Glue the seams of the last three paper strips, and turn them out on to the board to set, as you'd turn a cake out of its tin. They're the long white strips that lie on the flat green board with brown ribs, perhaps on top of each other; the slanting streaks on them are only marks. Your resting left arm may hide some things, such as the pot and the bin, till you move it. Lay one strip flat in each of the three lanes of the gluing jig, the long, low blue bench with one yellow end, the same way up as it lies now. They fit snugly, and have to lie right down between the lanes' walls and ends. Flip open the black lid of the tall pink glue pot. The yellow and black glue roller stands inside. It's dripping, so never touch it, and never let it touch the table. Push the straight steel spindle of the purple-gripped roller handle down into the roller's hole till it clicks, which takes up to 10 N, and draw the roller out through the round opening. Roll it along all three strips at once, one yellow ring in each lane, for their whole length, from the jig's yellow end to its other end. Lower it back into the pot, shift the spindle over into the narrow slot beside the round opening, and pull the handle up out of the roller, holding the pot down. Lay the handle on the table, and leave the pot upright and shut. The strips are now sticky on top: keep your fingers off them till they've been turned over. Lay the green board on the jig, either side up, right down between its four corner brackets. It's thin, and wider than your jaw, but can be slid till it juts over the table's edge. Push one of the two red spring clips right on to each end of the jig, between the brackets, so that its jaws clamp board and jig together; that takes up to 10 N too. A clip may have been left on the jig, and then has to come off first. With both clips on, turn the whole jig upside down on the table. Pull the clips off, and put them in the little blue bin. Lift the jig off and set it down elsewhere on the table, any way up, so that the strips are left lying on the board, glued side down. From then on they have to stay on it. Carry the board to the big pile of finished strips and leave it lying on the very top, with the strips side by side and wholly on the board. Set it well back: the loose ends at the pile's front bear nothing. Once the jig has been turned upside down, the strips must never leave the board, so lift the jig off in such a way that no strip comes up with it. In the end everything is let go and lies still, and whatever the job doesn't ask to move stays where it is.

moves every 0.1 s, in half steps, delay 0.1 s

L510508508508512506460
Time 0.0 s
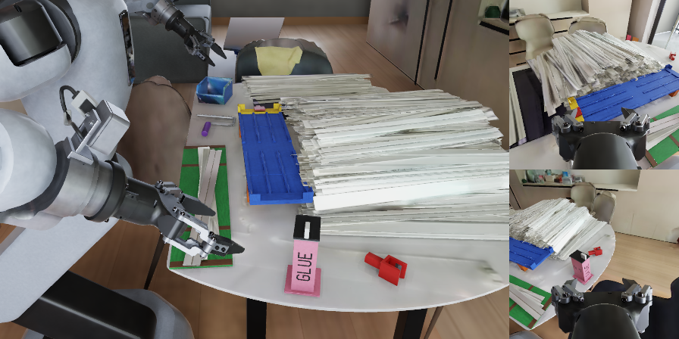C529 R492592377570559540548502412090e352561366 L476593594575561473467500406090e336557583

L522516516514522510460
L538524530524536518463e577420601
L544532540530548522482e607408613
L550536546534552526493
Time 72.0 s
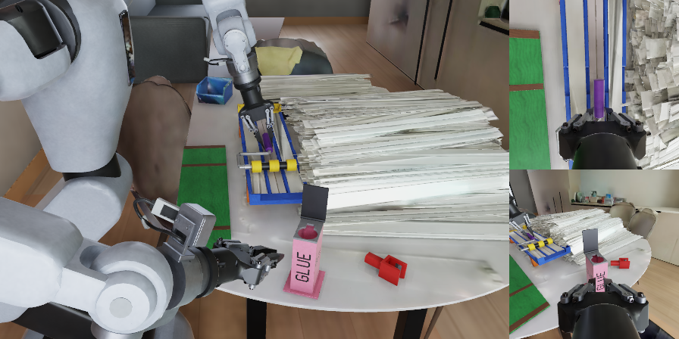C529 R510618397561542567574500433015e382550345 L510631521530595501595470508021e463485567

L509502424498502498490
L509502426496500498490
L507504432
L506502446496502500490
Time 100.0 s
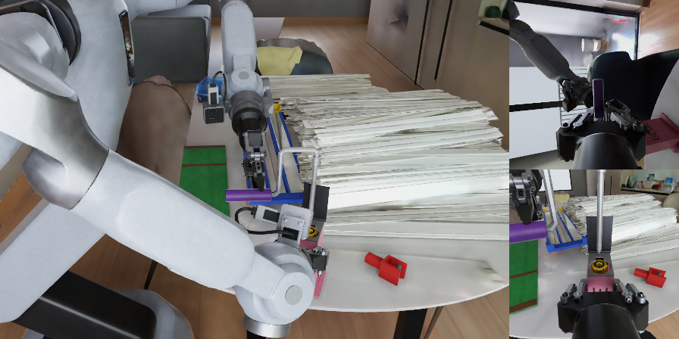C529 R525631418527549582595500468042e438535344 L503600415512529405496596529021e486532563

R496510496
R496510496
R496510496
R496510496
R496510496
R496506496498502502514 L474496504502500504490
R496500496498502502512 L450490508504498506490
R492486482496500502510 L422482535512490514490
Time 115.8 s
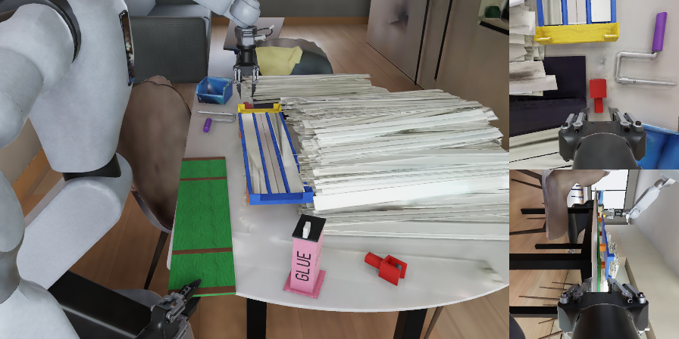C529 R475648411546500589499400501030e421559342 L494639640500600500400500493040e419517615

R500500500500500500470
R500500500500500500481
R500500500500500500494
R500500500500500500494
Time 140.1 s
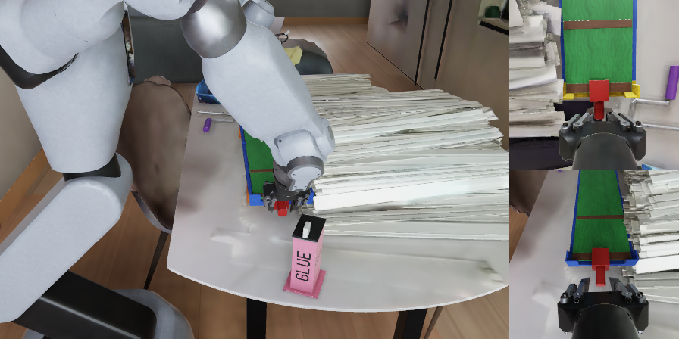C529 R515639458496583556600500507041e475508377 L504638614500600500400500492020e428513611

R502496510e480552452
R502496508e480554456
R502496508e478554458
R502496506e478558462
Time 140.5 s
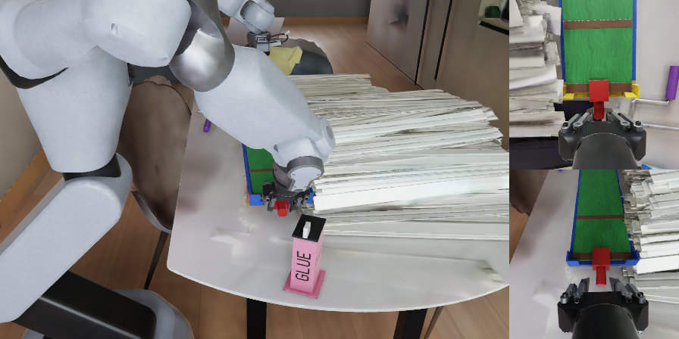C529 R514639459496583556600500507041e471518367 L504638614500600500400500492020e428513611

R502496506e478560464
R502496508e478562468
R502496508e478564472
R502496506e476564476
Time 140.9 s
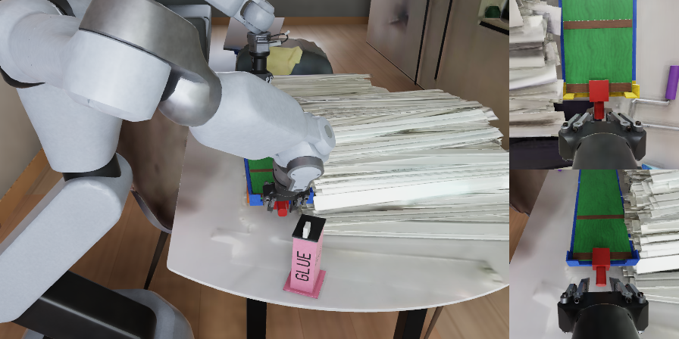C529 R514639459496583556600500508041e466530360 L504638614500600500400500492020e428513611

R502496506e476566478
R502496506e476568482
R502496506e476568486
R502496506e476568490
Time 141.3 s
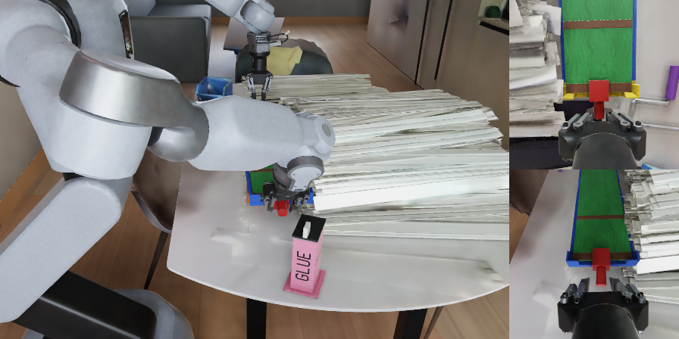C529 R514639459496583556600500508041e461544355 L504638614500600500400500492020e428513611

R502496506e476570494
R502496506e476570498
R502496504e476570502
R502496506e484550504
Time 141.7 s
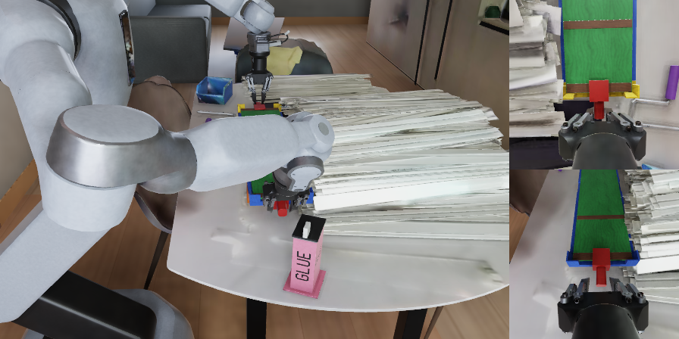C529 R514639459496583556600500508041e457557354 L504638614500600500400500492020e428513611

R502496508
R502498504
hold
hold
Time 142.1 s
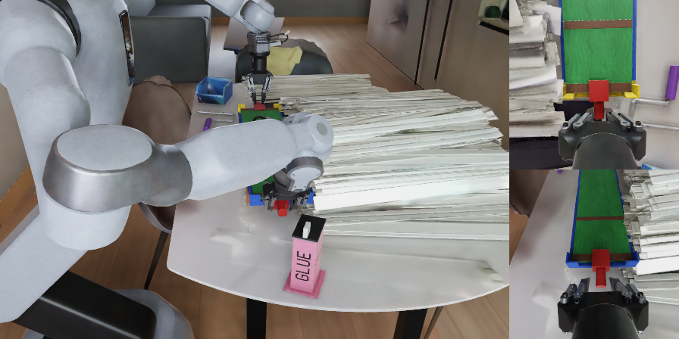C529 R514638459496582556600500507041e455562355 L504638614500600500400500492020e428513611

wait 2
R504498502502500500466
R508498502500500500466
R506498500500500500476
R504498500500500500488
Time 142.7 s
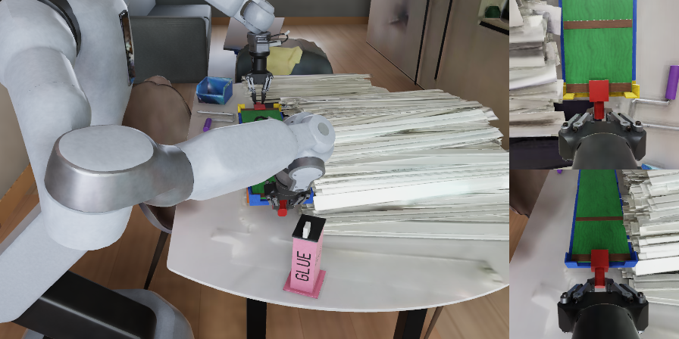C529 R515638459496582557600500507020e455562355 L504638614500600500400500492020e428512611

R502498500500500500488
R502498500500500500488
R498488502 L494490496
R492478502 L488480492
R474478496 L474484484
R460484488 L460494478
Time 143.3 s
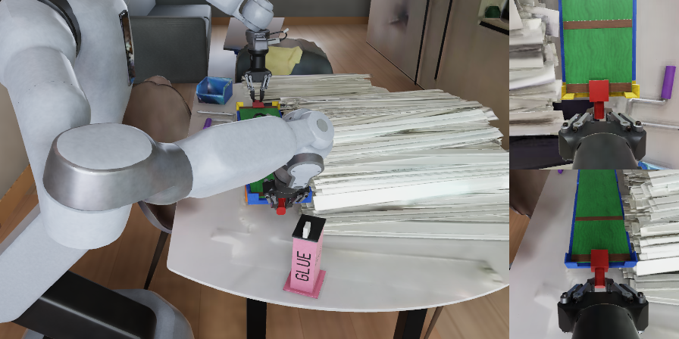C529 R513637459495583556600501507020e454561354 L502636614500600500400500492020e425512612

R442492479 L442500467
R432494473 L434498463
R430494467 L432498457
R432494463 L434498453
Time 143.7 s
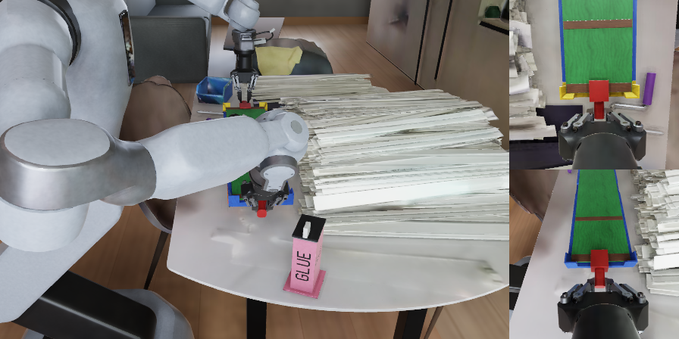C529 R502636454495583556600501507020e444557348 L491635608499600500400499491020e413514615

R438496457 L438500445e452486498
R440498451 L441500441e468468490
R444500448 L445500436
R447500444 L447500432
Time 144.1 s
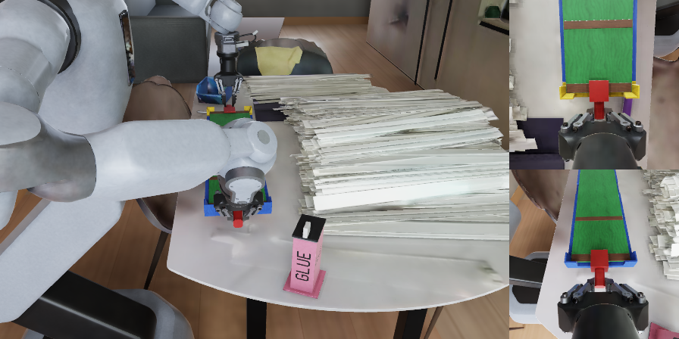C529 R490636443496583556600500507020e430549342 L479635598500600500400500491020e403511614

R454500446 L455502434
R458500450 L459502438
R468502464 L468504452
R476504474 L476506464
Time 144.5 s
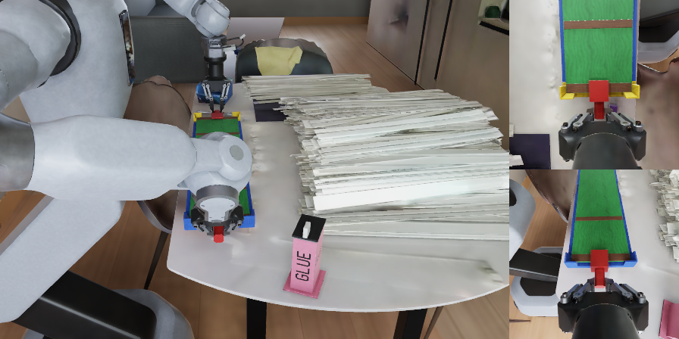C529 R481636432496583556600500507020e418541340 L470635587500600500400500491020e401507612

R486508490 L488512480
R494514498 L494516488
R498510504 L498512494
R500502504 L498504494e508496498
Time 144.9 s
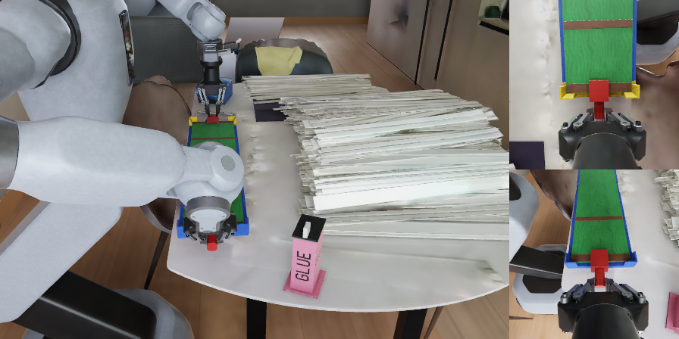C529 R479638429496583556600500507020e416539340 L468637584500600500400500492020e401507613

L500502494e506494498
L500500494
L500500494
L500500494
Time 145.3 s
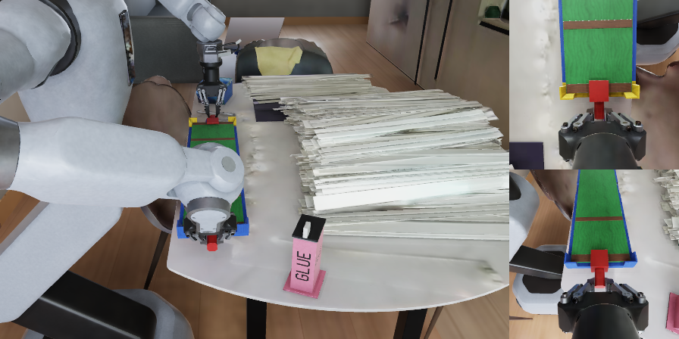C529 R479638429496583556600500508020e416539340 L468638584500600500400500491020e402507612

L500500494
L500500494
L500500496500502500523
L500500496500502500523
L498500498500500500518
L498500500500500500505
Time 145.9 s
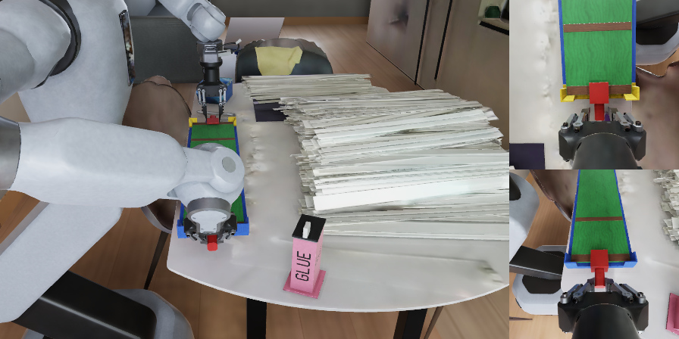C529 R479638430496582556600500507020e416539340 L468638583500600500400500492039e402507613

hold
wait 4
L498502504496500510500
L498502508494500518500
L508502514490498528500
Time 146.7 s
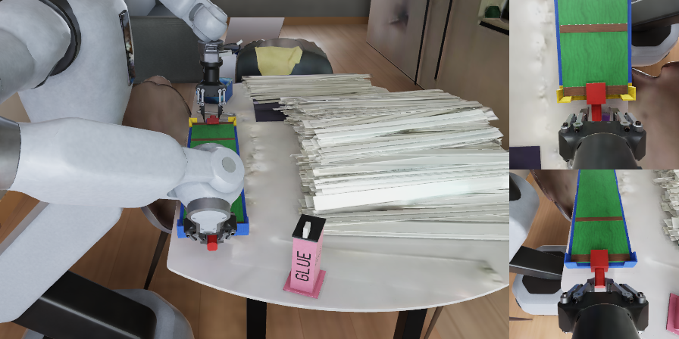C529 R479638430495582556600500507020e416539340 L467638583494600498400494493042e404509613

L506502514488498536500
L512504512486494540500
L510504506486494542500e638474473
L508504506488494546500e660460453
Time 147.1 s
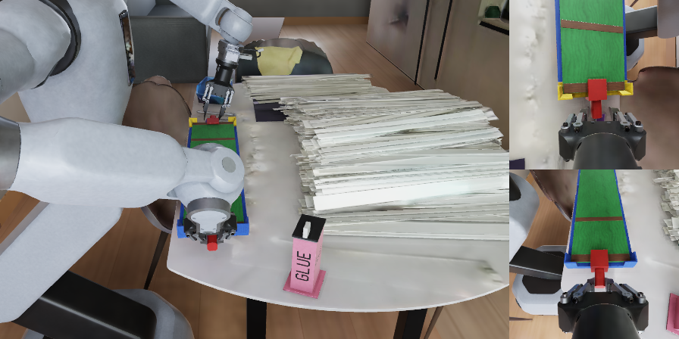C529 R479638430495582556600500507020e416539340 L466638584468594487406467493042e416519615

L504504512490494548500
L502506512490494542500
L504506512492492538500
L504504510496494528500e590514451
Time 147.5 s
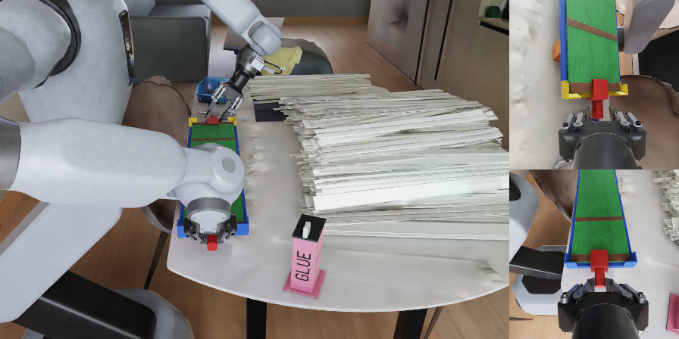C529 R479638430495582556600500507020e416539340 L466637584440577477422438495042e444516606

L504506508498496518500e570504455
L500502512502498510500
L496504510
hold
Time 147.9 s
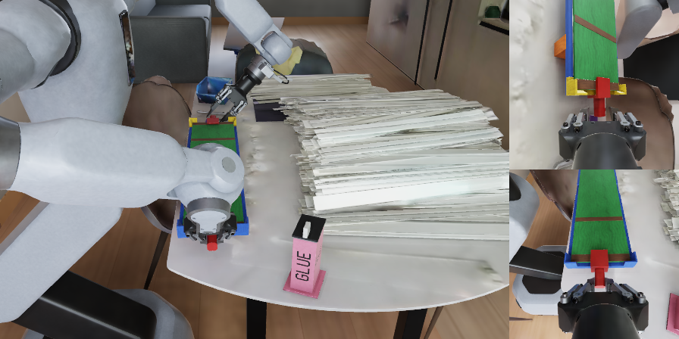C529 R479638430495582557600500508020e416539340 L466638585432569474430429495042e456518599

hold
hold
L500500500500500500466
L500500500500500500466
L500500500500500500476
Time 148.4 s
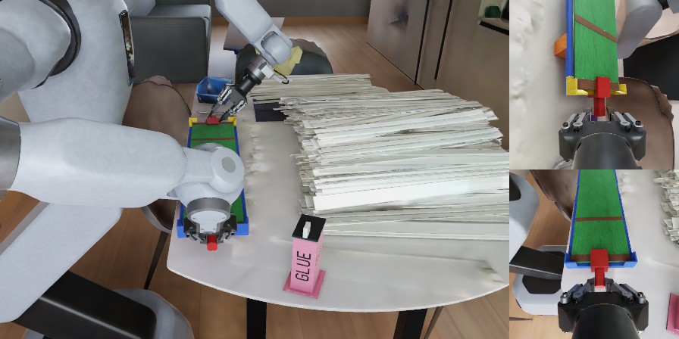C529 R479638430495582557600500508020e416539340 L466638585432569474430429494027e456519599

L500500500500500500486
L500500500500500500486
L500500500500500500486
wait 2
R500496502 L500494500
R500490502 L500490498
R500484500502500492490 L500484494500500492490
